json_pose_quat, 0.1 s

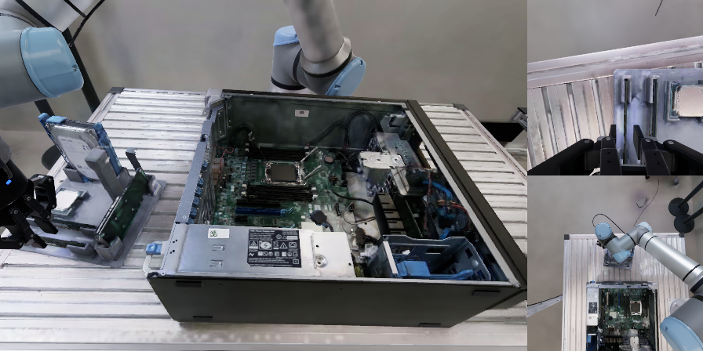R 505 -465 47, 0 1 -100, -98 18 0, 24. Camera 760 -116 476, -69 5 -72, 2 100 6
{"arm": {"position": [0.505, -0.465, 0.047], "rotation": [0.001, -0.641, 0.768, 0.002], "gripper": 0.024}}

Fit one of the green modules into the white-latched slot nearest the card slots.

{"arm": {"position": [0.505, -0.466, 0.042], "gripper": 0.025}}
